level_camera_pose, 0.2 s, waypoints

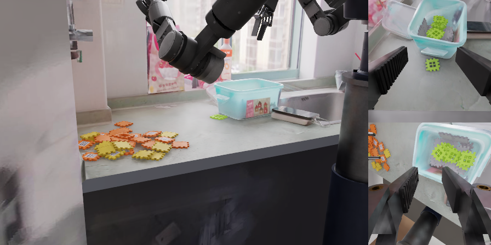R 285 104 1529, -31 90 -30, 64 43 63, 33. L 70 212 1376, 57 63 53, 69 0 -73, 66. Camera 409, 0 29 96, 100 0 0
R571526632469590470564543563033 L518553594557563553569500427066

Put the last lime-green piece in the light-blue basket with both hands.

R571526632469590470564543563034 L520562596552569550571497430068
